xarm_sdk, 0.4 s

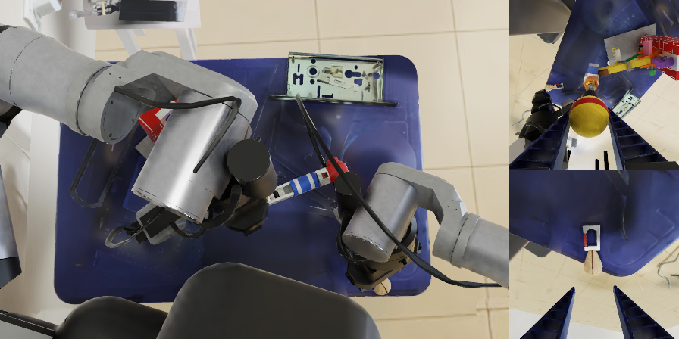R 217 -209 78, -20 -19 -96, 76 -65 -3, 52. L 248 51 359, -1 -7 -100, 69 72 -5, 47. Camera 138 -1 1166, 18 5 -98, 28 -96 0
right.set_servo_cartesian([216.7, -208.7, 77.9, -178.3, 16.1, 50.0])
right.set_gripper_position(427)
left.set_servo_cartesian([247.8, 50.9, 359.0, -176.9, 2.2, 136.6])
left.set_gripper_position(389)

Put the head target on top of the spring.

right.set_servo_cartesian([216.6, -208.5, 75.2, -178.1, 16.0, 51.0])
left.set_servo_cartesian([256.2, 37.9, 351.3, -178.4, 1.2, 137.9])
left.set_gripper_position(24)
